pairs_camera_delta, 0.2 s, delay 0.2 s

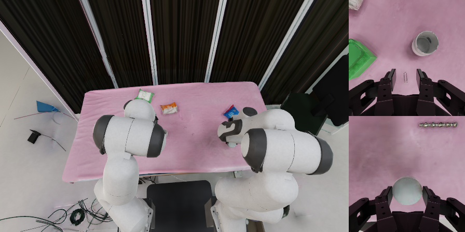R 358 162 1158, 0 56 83, 100 -1 1, 51. L -145 92 1231, 26 45 85, 50 69 -52, 36. Camera 1153, -1 -54 -84

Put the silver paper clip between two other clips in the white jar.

R: position x=+30 y=+10 z=+13 rotation rx=+1.6 ry=+0.1 rz=-0.7 grip=-40 | L: position x=-13 y=+15 z=+8 rotation rx=-4.7 ry=-13.5 rz=+3.6 grip=-1
